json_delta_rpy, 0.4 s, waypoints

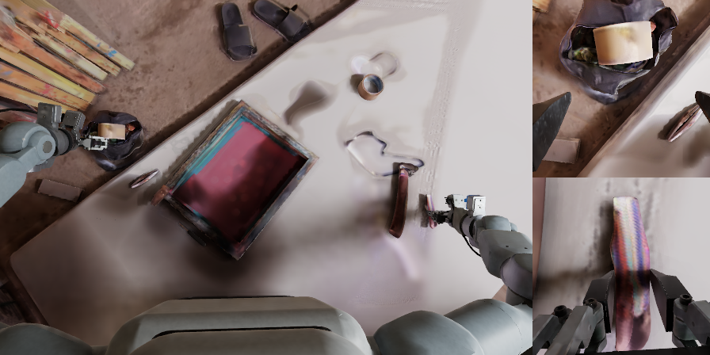R 313 -688 27, 32 1 -95, 1 -100 -1, 30. L 509 440 195, 38 -5 -93, -14 -99 0, 95. Camera 146 3 1181, 24 -8 -97, -1 -100 8

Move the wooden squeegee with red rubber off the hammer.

{"right": {"position": {"x": -2.3, "y": -5.0, "z": -1.9}, "rotation": {"roll": -0.4, "pitch": 0.0, "yaw": -0.1}, "grip": 0.00}, "left": {"position": {"x": -0.1, "y": -0.1, "z": 0.0}, "grip": 0.95}}
